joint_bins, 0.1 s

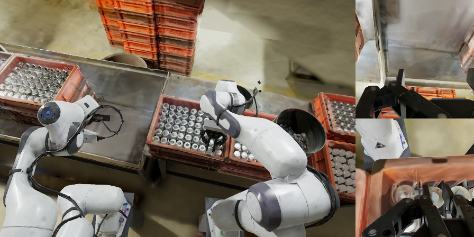R joints 24 -17 -12 -137 10 86 20, 267 -191 282, -60 9 -80, 17 99 -1, 24. L joints 1 -62 8 -161 4 126 4, 347 352 388, 46 -1 -89, 1 100 -1, 88. Camera -84 -37 1192, 49 1 -87, 6 -100 1

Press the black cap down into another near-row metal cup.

127 128 126 135 127 125 130 69 128 128 128 128 128 128 128 255
